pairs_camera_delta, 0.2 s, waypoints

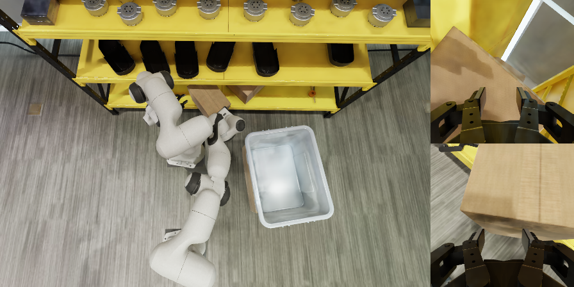R 21 -184 1525, -37 -25 89, 73 -68 11, 50. L -227 -329 1612, 74 -56 36, -28 -75 -59, 40. Camera 1648, 0 -23 -97

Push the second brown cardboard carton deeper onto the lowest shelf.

R: position x=+1 y=-1 z=-1 rotation rx=+0.1 ry=-0.2 rz=+0.1 grip=+1 | L: position x=+40 y=+51 z=-2 rotation rx=-19.0 ry=+9.7 rz=-6.3 grip=+44
